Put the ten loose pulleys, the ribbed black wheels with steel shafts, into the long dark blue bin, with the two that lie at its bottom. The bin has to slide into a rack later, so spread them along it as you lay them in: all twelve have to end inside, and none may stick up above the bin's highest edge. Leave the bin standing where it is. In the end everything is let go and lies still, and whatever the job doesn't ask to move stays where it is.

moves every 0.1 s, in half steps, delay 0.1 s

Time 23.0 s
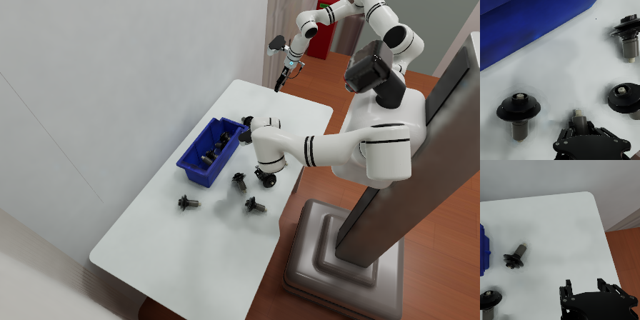C552 R549704519482596520557494582052e612603511 L529739415505599511585490551026e521631359

L499482498
L499462498
L476420506502498510490
L456390509502496519490
L421380513504496533490
L401386513503496542490
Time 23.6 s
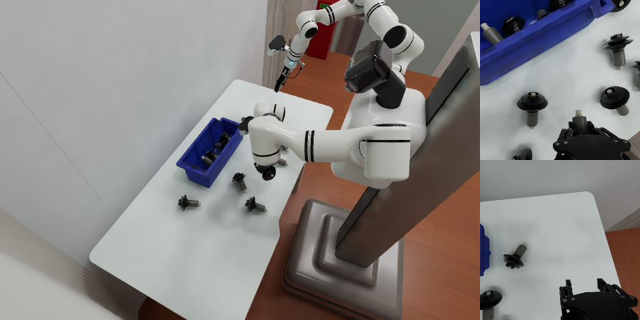C552 R549704519482596520557494582052e612603511 L525722415497599510584497554026e518621358

L389394516505496546490
L384400521505496546490
L375418518503496542490
L370432518504496538490
L363464517502498523490
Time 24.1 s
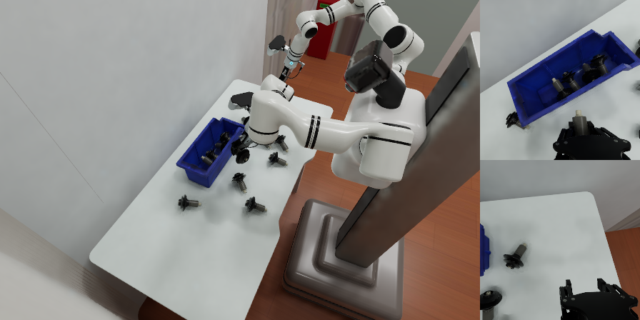C552 R549704519482596520557494582052e612603511 L493698418457590511576529559026e517607361

L360488520501500508490
L377508513
L398520512
L435520511
L463516510
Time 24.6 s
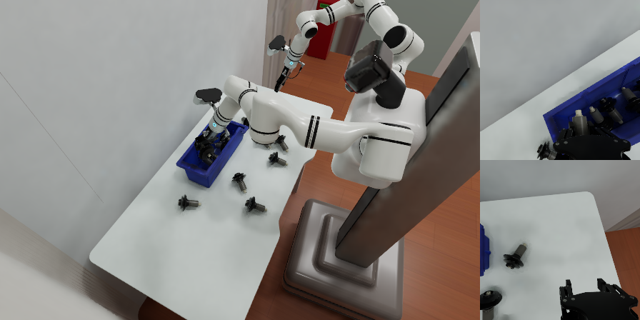C552 R549704519482596520557494582052e612603511 L462698421453588511575532558026e517609363

L489508509
L498502505
L502498504
L500498504
L499496503
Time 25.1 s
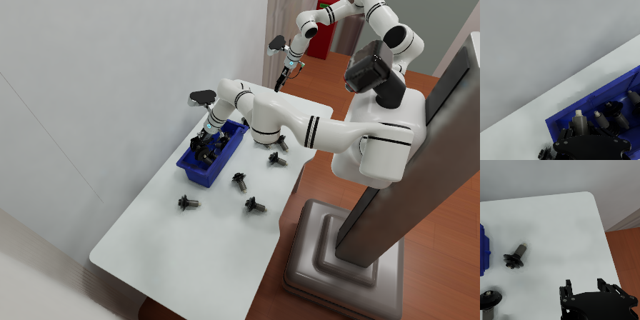C552 R549704519482596520557494582052e612603511 L461700422454588512575531559026e518612365

L499496503
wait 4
L505520498501504493490
L512542497502508486490
L515576494502508484490
L512596497502508484490
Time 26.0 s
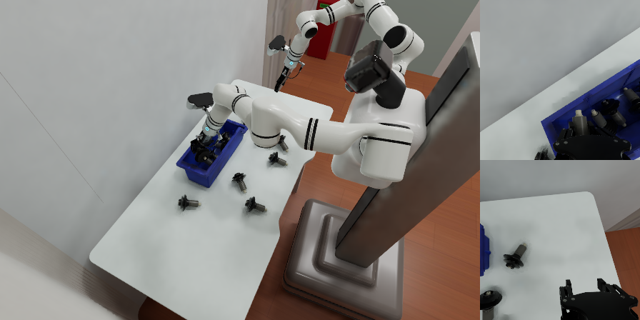C552 R549704519482596520557494582052e612603511 L462707422460591515580526554026e519616365

L513598499501504488490
L513588501
L513570505
L511556504
L509536505
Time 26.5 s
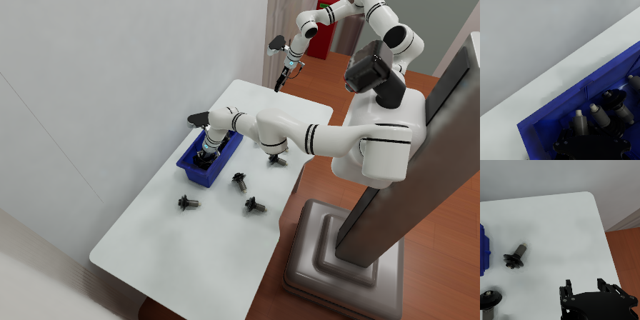C552 R549704519482596520557494582052e612603511 L462725421465592516582522553026e524627370

L510522507
L506510508502500499514
L504504505502500499511
L502500505501500502509
hold
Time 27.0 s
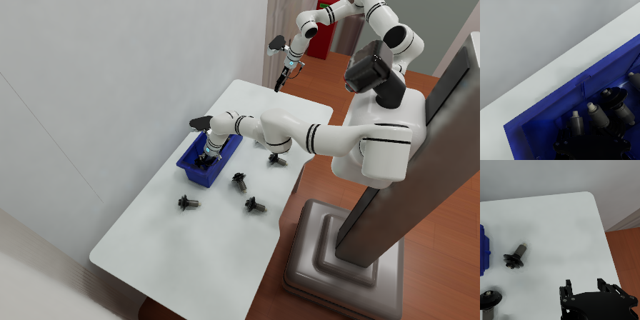C552 R549704519482596520557494582052e612603511 L463729422465592517582521554036e527631374

hold
hold
hold
hold
hold
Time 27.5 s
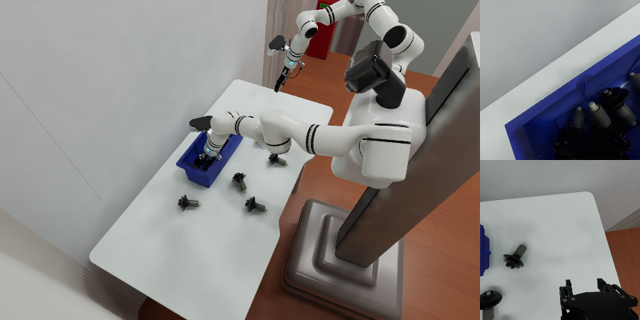C552 R549704519482596520557494582052e612603511 L463729422465592517582522553036e527630373

hold
hold
R486508493500500500492 L501482497
R470516487500500500492 L504464498499498498500
R436532469492510506495 L497424493498494496500
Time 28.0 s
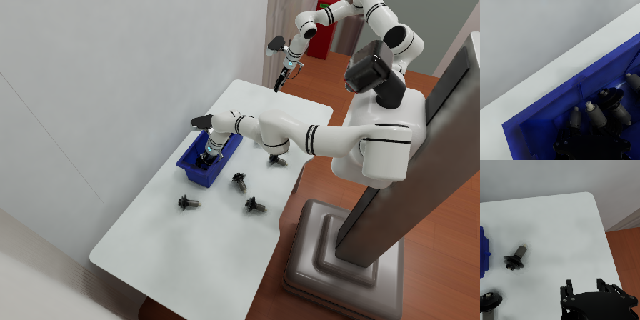C552 R547705519483596520557494582047e610605511 L465727422466592517582521554036e525628371

R412544458483520512500 L495390493498492496500
R397552445469532518500 L489370490499492498500
R393554440458546523500 L489366481499488498500
R407552447459546520500 L496380451497488499500
R420550452461540515500 L502394425498490496500
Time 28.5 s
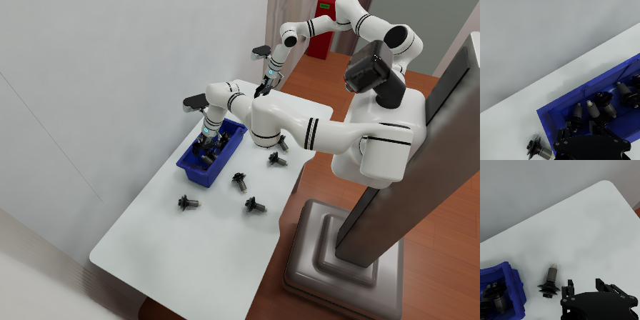C552 R524715510471596504577521560045e598618507 L466700418469594512578518560036e518612362

R447536464471526509500 L502426392498490496516
R466524472483516505500 L501450375497486497516
R481510482493506503500 L507490368496486495510
R493502490 L505516373498486496500
R497498497 L508546374497486497500
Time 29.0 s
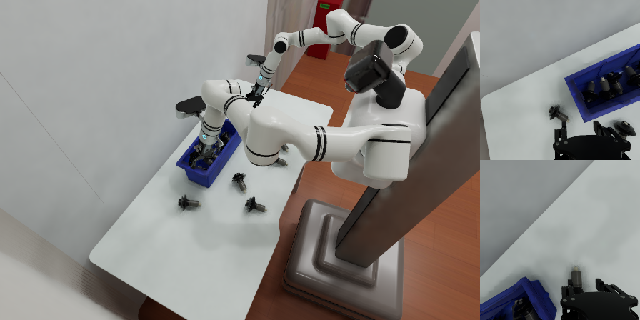C552 R514722504465593493585535541045e593627502 L469689388472596507572516567052e515601337

L507558379497488497500
L508558394498490495500
L506554405498490496500
L505538437497492499500
L504524459497494499500
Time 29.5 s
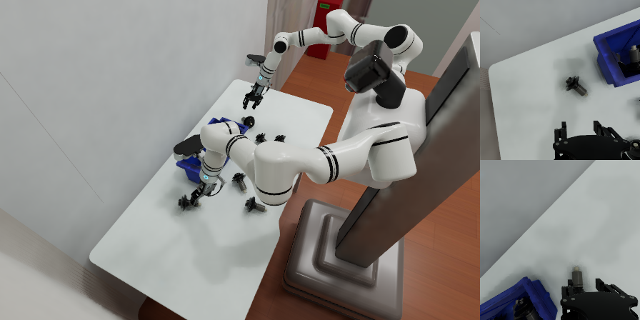C552 R513722504465593493584535541045e593627502 L471703363474597502566516573052e518603321

L499508487
L499502494
hold
hold
R496516495497504499500
R491532491496508500500
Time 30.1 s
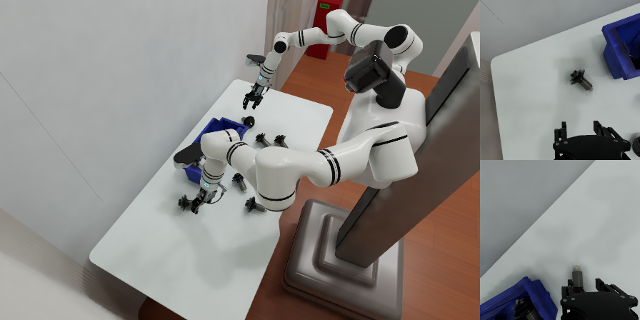C552 R513723504465593493585535539045e592628500 L471704362474597502565516574052e519604319

R486550482496508500500
R482562479497508499500
R485556476
R487544475
R489528485
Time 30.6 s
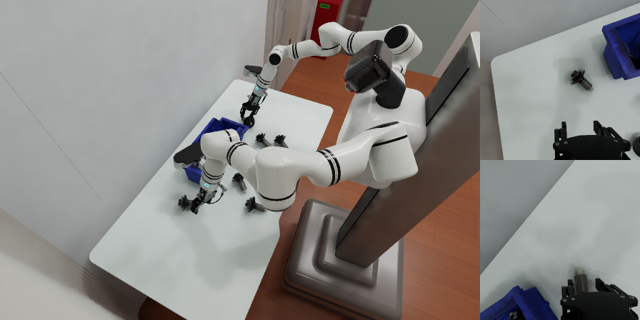C552 R510736501465593493587535534045e586635493 L471704362474597502565516574052e519604319

R492516488
R495506493498500501460
R499502498500500500460
R500502500500500500470
R500500500500500500475
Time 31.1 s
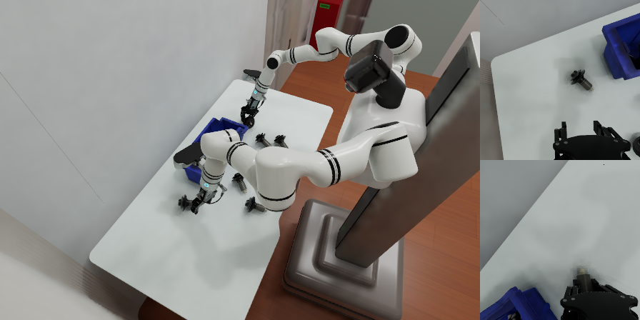C552 R509738499465593492587536534026e584637490 L471704362474597502565516574052e519604319

R501500502500500500475
R501500502500498500475
hold
hold
hold
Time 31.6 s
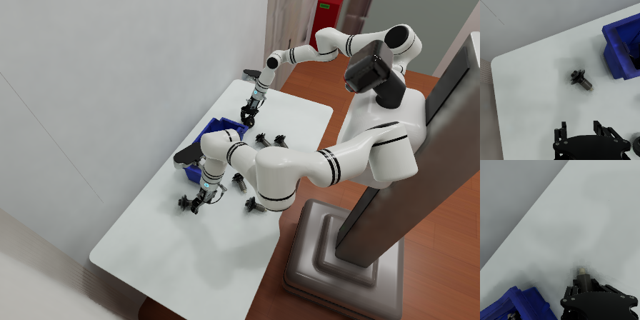C552 R509738499465593492587536534026e584637490 L471704362474597502565516574052e519604319

hold
R500484500
R499466498
R493430494
R486402489
R467392471518494505490
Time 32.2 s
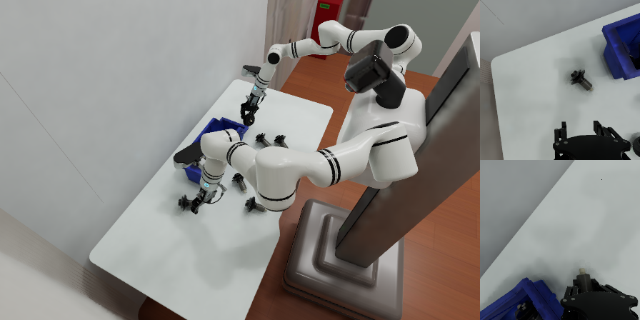C552 R508728496466593491588535533026e585631494 L471704362474597502565516574052e519604319

R454396455531490510490
R441404432545478513490
R436412430557476514490
R437422423555474511490
R444434424548478505490
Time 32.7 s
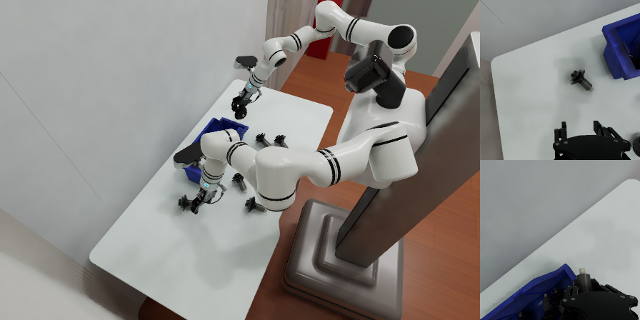C552 R497705483458588520581527552026e577615491 L471704362474597502565516574052e519604319

R462458445534486502490
R476474460521490502490
R492490486509496500490
R496496495
hold
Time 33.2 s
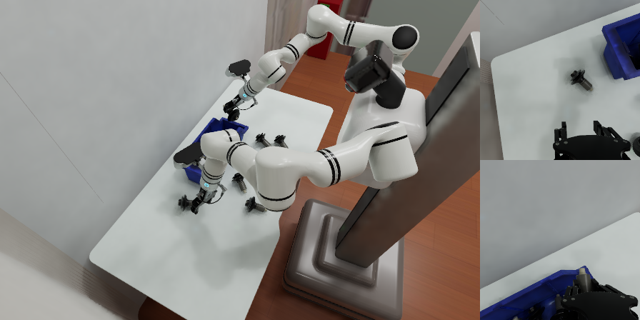C552 R490697473454582534575516564026e566612476 L471704362474597502565516574052e519604319

hold
R499518503504502498490
R497536503507502497490
R500566496507500495490
R499584494505500496490
R506586493
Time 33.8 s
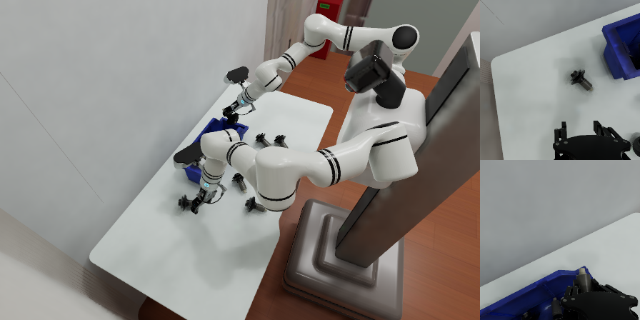C552 R489708475456581539576511563026e565619471 L471704362474597502565516574052e519604319

R506576493e509566481
R505560496e511556486
R508554499
R505536496
R503522497
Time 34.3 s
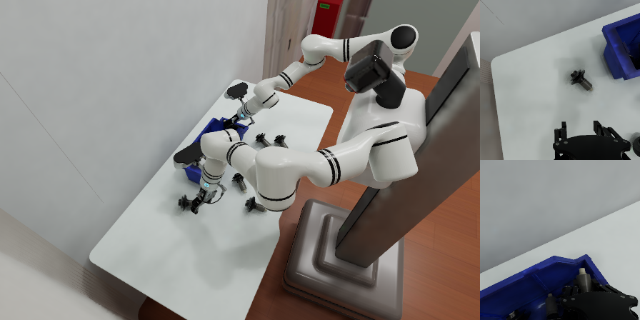C552 R489721474456581539576511564026e566630466 L471704362474597502565516574052e519604319

R502510499500498500514
R503504501500498500511
R501502502500500500509
hold
hold
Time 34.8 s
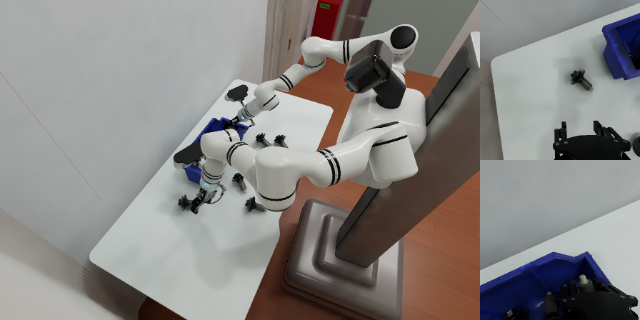C552 R489723474456581539576511564036e566631465 L471704362474597502565516574052e519604319

hold
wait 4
R505484498 L499512512507488501500
R509466496 L494524522512474503500
R531440521498498495500 L490552546525448507500
R556422543497496488500 L483574566535426511500
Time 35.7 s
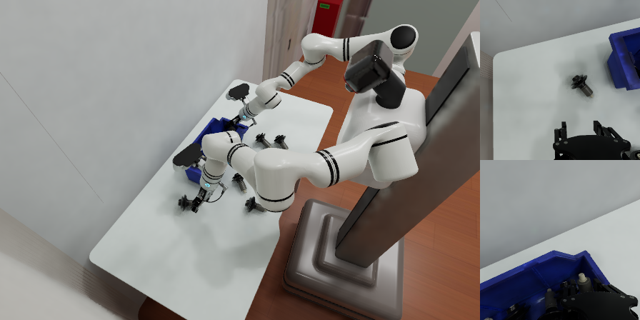C552 R492719472457582537575510565036e567628469 L469707366470595505551511585052e519607320

R580432581496494480500 L491580568538432507500
R591452591490490474500 L494574566537440505500
R599470600490492472500e573458601 L497554543525458502500
R601478595489492474500e578468588 L505536531515478500500
R607488593489492474516 L499516513509490500500
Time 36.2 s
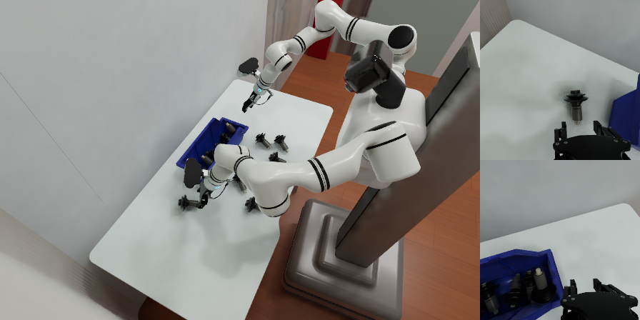C552 R516707490474593525566498575036e582613495 L465722381459590514497483599052e519623325

R605490594488494477516 L503510503
R601488591493500490510 L501504497
R603490590
R596492582
R583490579
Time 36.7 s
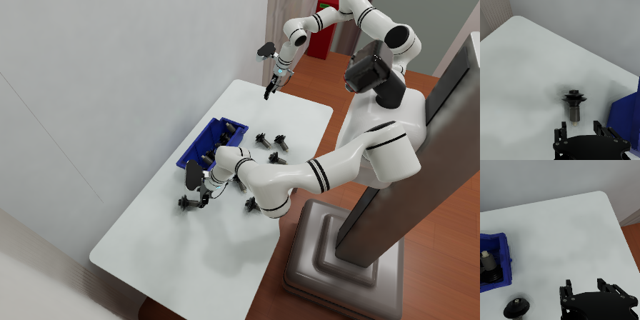C552 R539705509482597519562496578052e601607508 L465723381459590515497482598052e519625325

R552492558
R529496542
R510496517
R504498509
hold
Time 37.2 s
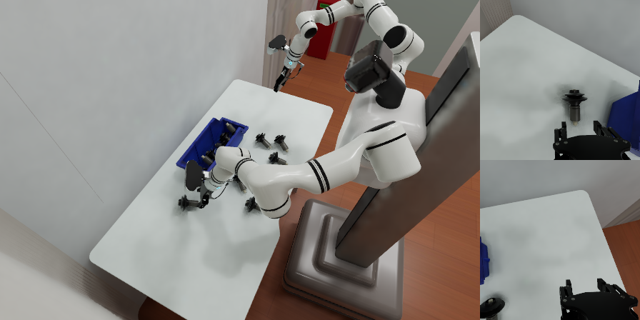C552 R549704519483597519564496577052e612603511 L465723381459590515496482598052e519626326

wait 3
L496512502
L491522504
L485538506
L481548511497502499500
L480548513
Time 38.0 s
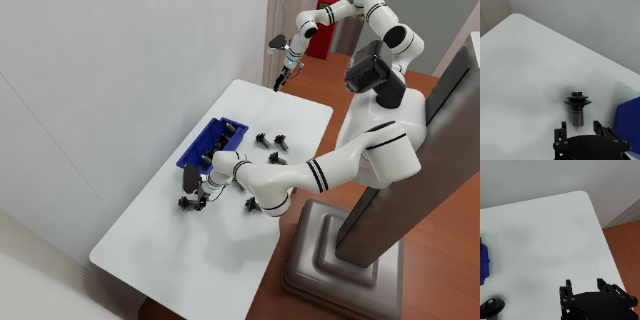C552 R549704520483597520564496577052e612603511 L461730381459590514497484599052e520629329

L479542518
L482532513
L486524513
L490514511
L495510509
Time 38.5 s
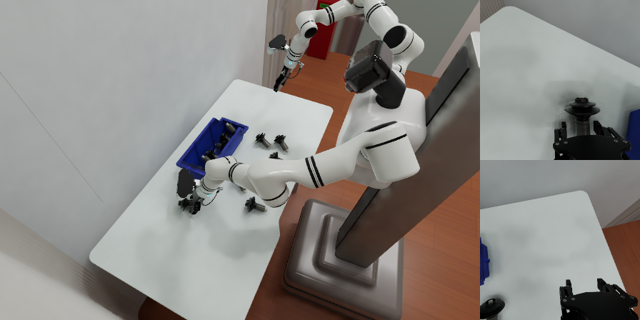C552 R549704520483597520564496577052e612603511 L456738383459590514497484599052e521635337

L497504508503500501460
L501500506503500501460
L501498502500500500462
L499500498499500498476
L499500498499500498476
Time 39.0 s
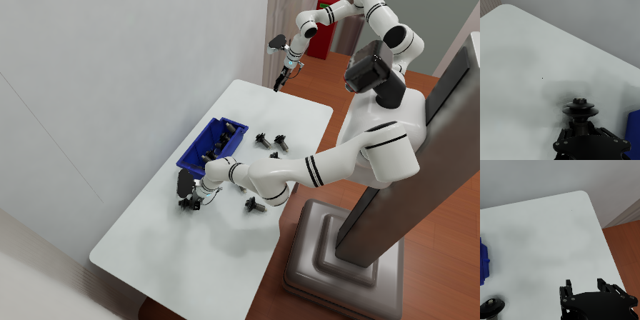C552 R549704520483597520564496577052e612603511 L456738384459590515498483598026e521636338

L499500498500498500476
hold
hold
hold
hold
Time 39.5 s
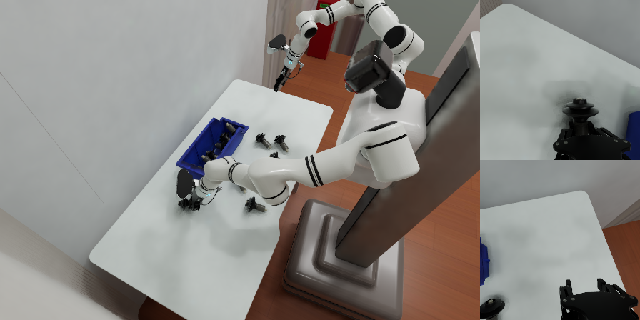C552 R549704520483597520564496577052e612603511 L455738384459590515497483598026e521635338

L500482500
L500464500
L495422504501504497490
L495388509502508495490
L493368523506512493490
L497370528504512489490
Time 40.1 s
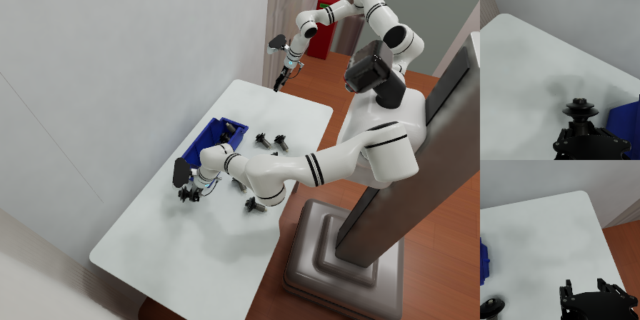C552 R549704520483597520564496577052e612603511 L458722386465592518501482598026e518626334

L508384558506512489490
L517400582508514488490
L526442609505510491490
L531476624
L540500625
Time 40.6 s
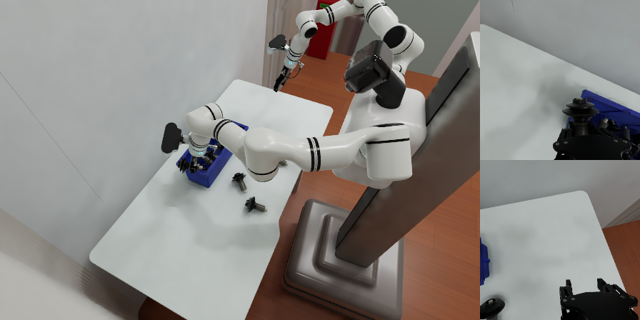C552 R549704520483597520564496577052e612603511 L463700407475594524507478597026e515614344

L532504611
L522508574
L517506549
L504504520
L500500509
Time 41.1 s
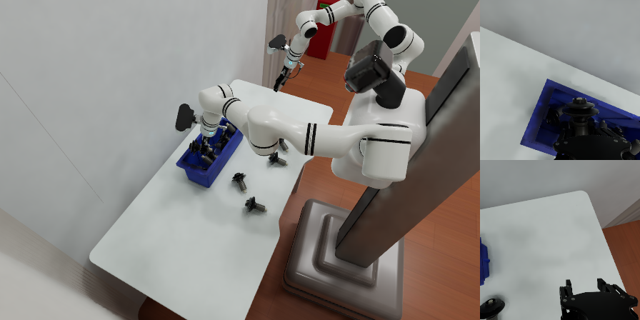C552 R549704520483597520564496577052e612603511 L468702423476594524509477597026e517615359

hold
L499498503
L499498503
L499498503
hold
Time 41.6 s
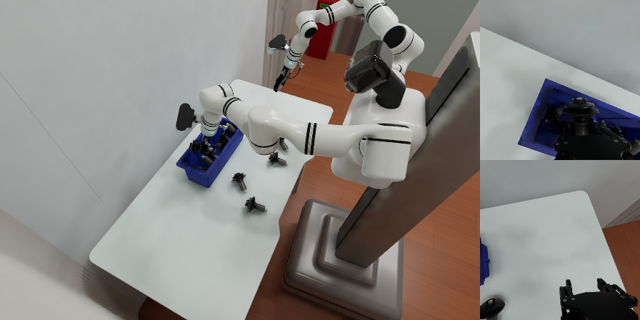C552 R549704520483597520564496577052e612603511 L468702424476594524509477597026e517616360

hold
L498516496496512506490
L496532491492522512490
L500562489489522514490
L501580493489522514490
L508580499493514505490
L505570498
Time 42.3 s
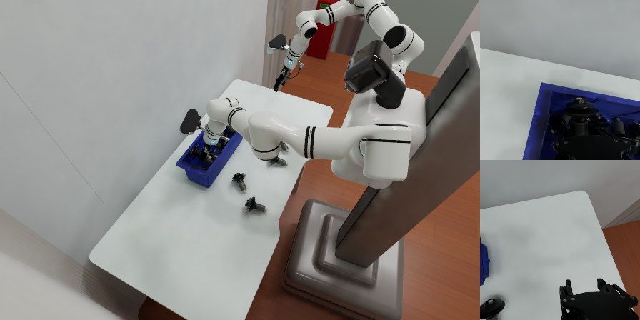C552 R549704520483597520564496577052e612603511 L466716423469593522529487595026e519622361

L503556497
L508546499
L506532499
L504522500
L502510499500498500514
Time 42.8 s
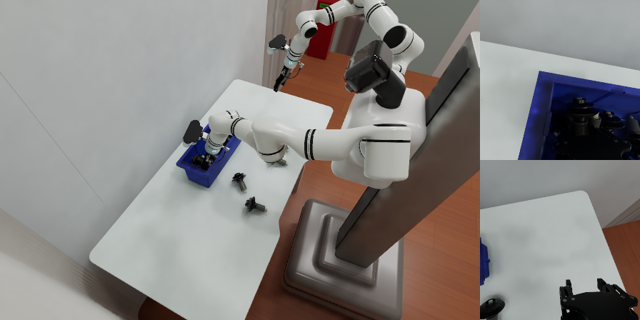C552 R549704520482597520564496577052e612603511 L466725422469593522529487595026e521628364

L504504500500498500511
L502502499500500500509
L500502496
L500502496
L500502496
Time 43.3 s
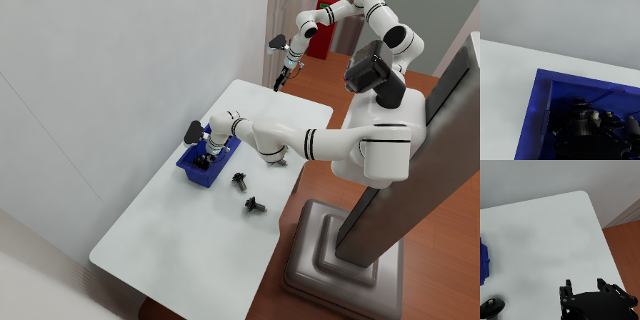C552 R549704520482597520564496577052e612603511 L467725423469593522529487595036e522629365

L500502496
hold
hold
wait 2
L501482497497500499500
L503464497495500498500
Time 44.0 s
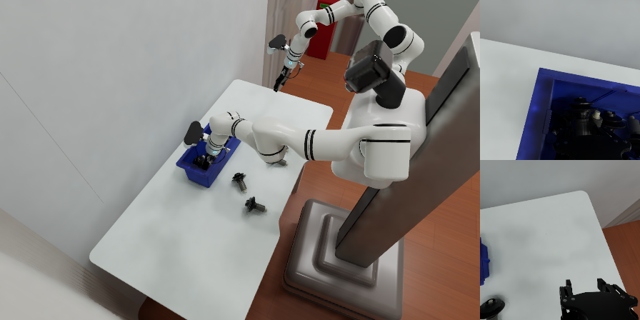C552 R549704520482597520564496577052e612603511 L467725422470593521528488595036e521627364

L498420501492496497500
L498388501489494496500
L513378494488496499516
L535386480486494498516
L565446454483496497510
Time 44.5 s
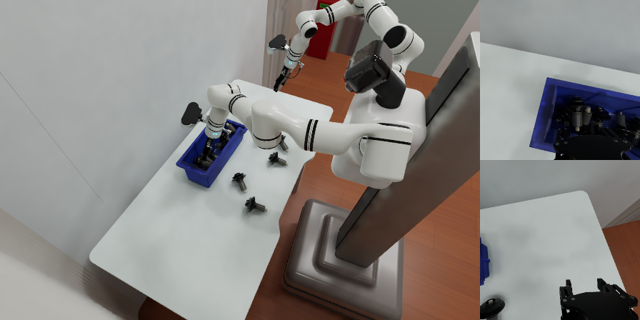C552 R549704520482597520564496577052e612603511 L472701418473596509523498597050e518615364

L587500440486496498500
L601538427484496494500
L595546427483496497500
L596550431483496497500
L600550434484496494500
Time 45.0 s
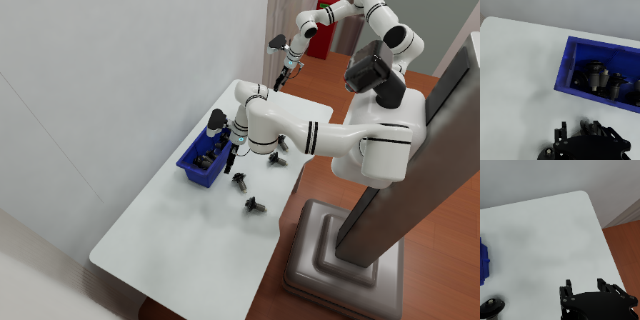C552 R549704520482597520564496577052e612603511 L494707403476597495517510598052e516611357

L601552436484496494500
L602552435484496494500
L595548443486498493500
L585542449487498495500
L558528468492498497500
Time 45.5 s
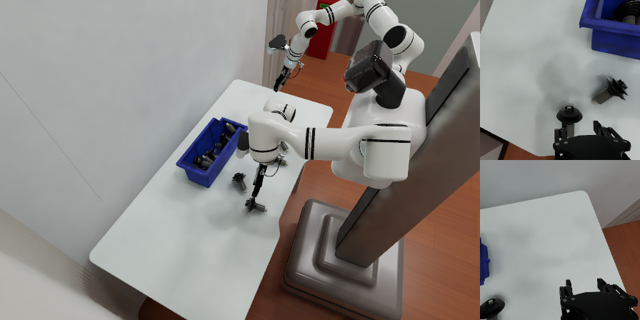C552 R549704520482597520564496577052e612603511 L520720384481596479511524596052e517619357

L538518483496502495500
L516508493
L508504499e503514497
Le503512497
hold
